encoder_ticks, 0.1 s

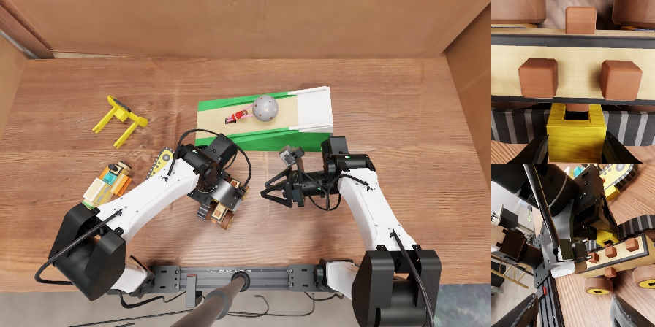R joints 1 83 50 -63 -69 -45, 215 -89 178, -2 93 -37, 64 -27 -71, 43. L joints -39 99 67 -59 0 80, 237 65 73, 0 -1 -100, -88 47 0, 32. Camera 53 -33 850, 33 0 -95, -1 -100 0
2057,2991,2619,1327,1261,1534,43,1609,3169,2812,1382,2048,2956,32

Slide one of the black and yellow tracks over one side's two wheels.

2057,2991,2619,1327,1261,1534,44,1601,3175,2819,1375,2047,2952,0
